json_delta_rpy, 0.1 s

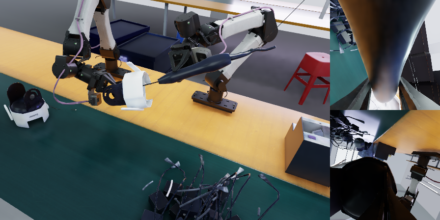R 314 -10 155, -17 94 -30, -91 -27 -31, 3. L 282 196 263, 96 15 -26, 29 -31 90, 35. Camera 881 421 580, -75 -32 -58, -44 90 7

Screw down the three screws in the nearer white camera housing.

{"right": {"grip": 0.00}, "left": {"position": {"x": 0.9, "y": -2.1, "z": -0.5}, "grip": 0.00}}
